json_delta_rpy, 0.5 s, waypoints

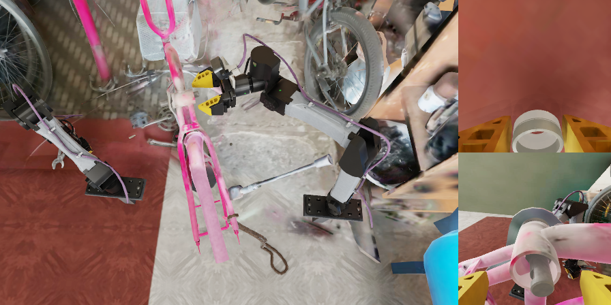R 168 81 588, -36 93 -2, 93 36 -1, 65. L 181 656 20, 3 2 -100, 70 -72 1, 33. Camera -264 -29 1221, 40 2 -92, 9 -100 2

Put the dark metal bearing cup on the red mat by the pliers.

{"right": {"position": {"x": 0.0, "y": 0.0, "z": -0.3}, "rotation": {"roll": 0.1, "pitch": 0.0, "yaw": 0.0}}, "left": {"position": {"x": -6.0, "y": -6.4, "z": -1.6}, "rotation": {"roll": -1.8, "pitch": 1.4, "yaw": 0.9}, "grip": 0.00}}
